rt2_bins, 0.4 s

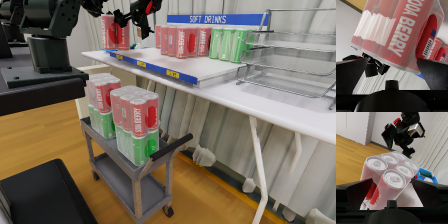R 359 84 215, -7 97 -24, 93 15 33, 86. L 360 240 215, 15 -90 -40, 84 33 -44, 86. Camera -86 -667 205, 61 65 -45, 73 -68 2

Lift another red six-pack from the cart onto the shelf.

0 144 131 122 129 127 125 0 147 129 122 129 125 125 0
